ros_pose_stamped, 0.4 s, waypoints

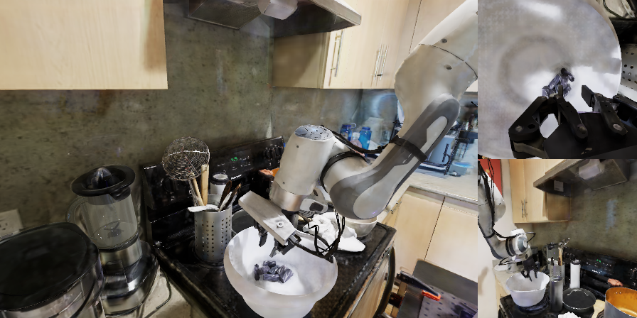R 490 219 128, 24 -3 -97, 97 -5 24, 33. Camera 192 677 548, 64 -71 -31, -74 -68 3
pose: {position: {x: 0.4899, y: 0.2194, z: 0.1285}, orientation: {x: 0.722, y: 0.681, z: 0.075, w: 0.094}}
gripper: {position: 0.0333}

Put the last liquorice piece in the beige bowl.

pose: {position: {x: 0.5122, y: 0.2120, z: 0.0357}, orientation: {x: 0.723, y: 0.680, z: 0.076, w: 0.097}}
gripper: {position: 0.0330}
